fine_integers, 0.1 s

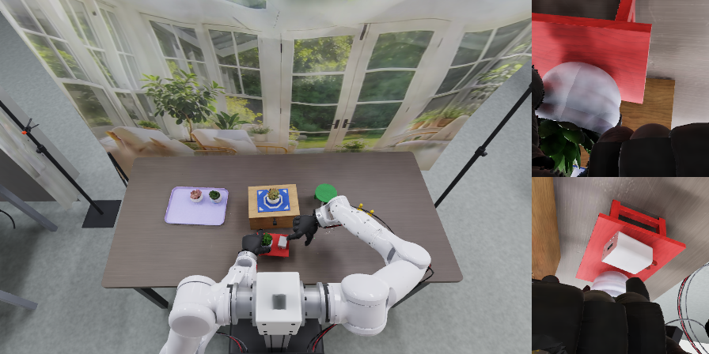R 358 -100 114, -48 14 -87, -28 -96 0, 61, tips -8 -104 202, -1 -184 199, -2 -123 118, 10 -123 107, 24 -120 99. L 352 55 78, 27 -61 -75, 91 42 -1, 57, tips -37 104 201, -32 175 200, -28 122 116, -12 121 111, 6 120 103. Camera -180 16 1365, 57 1 -82, -1 -100 -2
35846,-10027,11439,-29380,4201,7844,6050,-849,-10391,20214,-100,-18423,19895,-247,-12274,11834,1002,-12316,10732,2357,-12036,9911,35208,5478,7769,13380,20904,-5186,5674,-3741,10396,20108,-3205,17544,20023,-2751,12235,11640,-1186,12054,11123,611,11955,10349

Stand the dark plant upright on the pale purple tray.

35824,-10030,11448,-29372,4195,7820,5973,-850,-10382,20215,-102,-18426,19896,-248,-12274,11834,1002,-12317,10732,2356,-12037,9910,35328,5426,11338,13374,20804,-5098,4102,-3741,10395,20108,-3206,17544,20023,-2751,12235,11640,-1186,12054,11123,611,11954,10350
